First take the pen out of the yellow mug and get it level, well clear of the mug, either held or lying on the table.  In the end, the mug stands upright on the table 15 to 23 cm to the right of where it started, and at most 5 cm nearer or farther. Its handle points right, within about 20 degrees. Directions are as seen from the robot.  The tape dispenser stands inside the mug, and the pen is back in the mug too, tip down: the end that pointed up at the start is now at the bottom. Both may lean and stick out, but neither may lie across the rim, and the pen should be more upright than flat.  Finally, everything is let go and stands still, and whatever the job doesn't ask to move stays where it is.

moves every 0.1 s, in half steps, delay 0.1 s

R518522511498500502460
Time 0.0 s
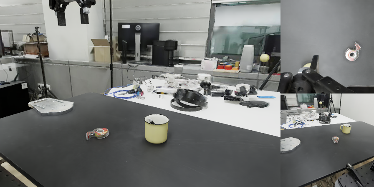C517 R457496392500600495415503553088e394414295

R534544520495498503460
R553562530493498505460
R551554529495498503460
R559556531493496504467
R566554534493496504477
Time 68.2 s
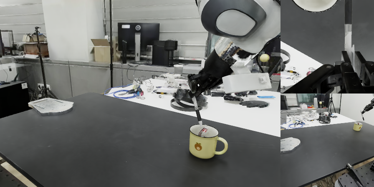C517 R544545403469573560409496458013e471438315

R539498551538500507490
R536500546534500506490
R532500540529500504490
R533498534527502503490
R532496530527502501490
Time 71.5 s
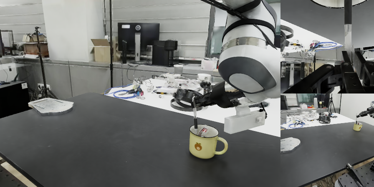C517 R548559412462551577410498457013e484460312

R515558505495500493490
R515556503492498491490
R513552502493498493490
R513550502493498493490
R513548502493498493490
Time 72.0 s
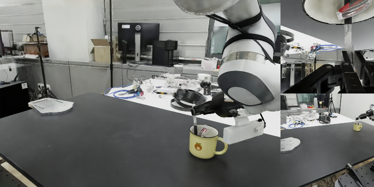C517 R549565412463551578409498458013e486465312

R512548500493498493490
R510548500492498491490
R510546500492498491490
R511540502493498493490
R511534502493498493490
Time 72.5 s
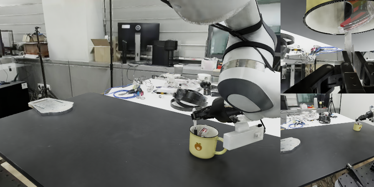C517 R549569412463551578409499458013e487467313

R511530502493498493490
R508528500493498493490
R506526501493498493490
R506526501493498493490
R507522503493498493490
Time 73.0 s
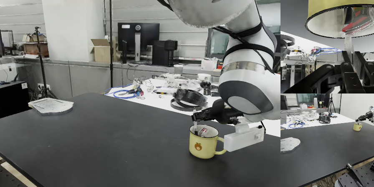C517 R550570412463552577410499457013e487468313

R505516503495500495490
R502508502
hold
R499500496
R499498496
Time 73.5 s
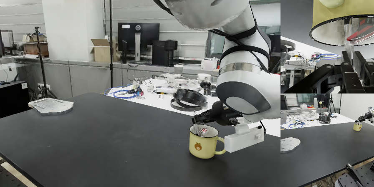C517 R551573412464555576410500457013e488469315

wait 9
R498498500
R496498501
R496498501
R496498501
R496496501500500502527
R496496501500500502527
R498496500500500502527
R498496498500500502518
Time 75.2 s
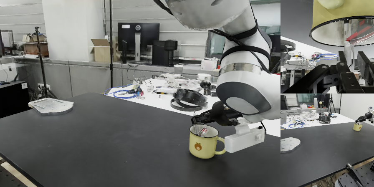C517 R551572412464555576410500457026e488468314

R509480474500500500509
R521462451
R528430435
R527404429
R522380438
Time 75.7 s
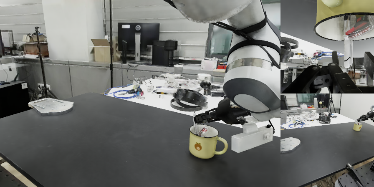C517 R555566405466554577409501458040e486465311

R517368450
R504402471495498505500
R495444487495498505500
R489480498495498505500
R488502502497498507500
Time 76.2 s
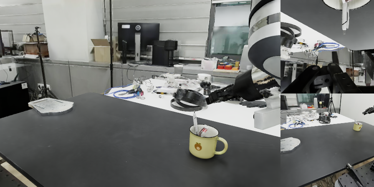C517 R558549398466554577410503457040e483457308

R490506502497500507500
R494504501
hold
hold
hold
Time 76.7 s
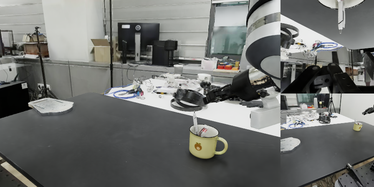C517 R556549399464554576410500457040e482456308

hold
R504500499
R504500501
R504500501
R504500501
hold
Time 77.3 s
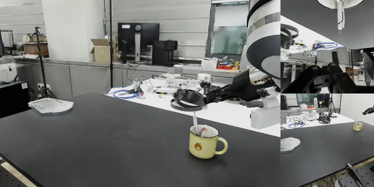C517 R556549399464554576410500457040e482456308

hold
hold
hold
hold
hold
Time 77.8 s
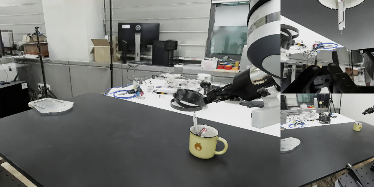C517 R557549398464555576410500457040e482456308

hold
hold
hold
hold
hold
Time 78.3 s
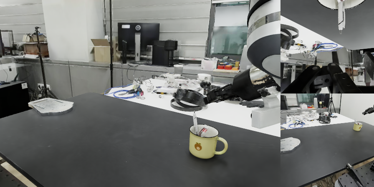C517 R557549398464555576410500457040e483456308

hold
hold
hold
hold
hold
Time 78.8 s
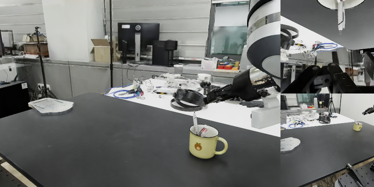C517 R557549398464555576410499457040e483456308

done
